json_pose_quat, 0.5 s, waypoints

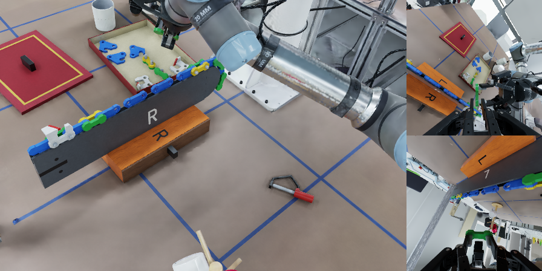R 416 -48 346, 74 58 -33, -67 68 -30, 50. L 442 -10 371, -28 -60 -75, -69 -42 59, 20. Camera 936 621 904, -47 -46 -75, -75 66 7
{"right": {"position": [0.416, -0.048, 0.346], "rotation": [0.570, -0.388, 0.717, 0.098], "gripper": 0.050}, "left": {"position": [0.442, -0.010, 0.371], "rotation": [0.354, 0.841, -0.408, 0.004], "gripper": 0.020}}

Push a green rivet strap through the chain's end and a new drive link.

{"right": {"position": [0.416, -0.047, 0.348], "rotation": [0.572, -0.387, 0.716, 0.098], "gripper": 0.010}, "left": {"position": [0.432, -0.036, 0.343]}}
